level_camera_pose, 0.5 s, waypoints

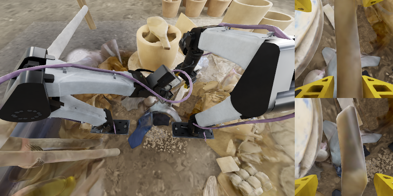R 170 434 325, -4 100 -3, 60 0 -80, 65. L 93 449 264, 54 77 34, 53 0 -85, 30. Camera 737, -3 89 46, 100 3 0
R542609331496600497560500420065 L523612316554577534553500415030

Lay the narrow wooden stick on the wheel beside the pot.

R543609331496600496560499420066 L505617316547578542567500425024
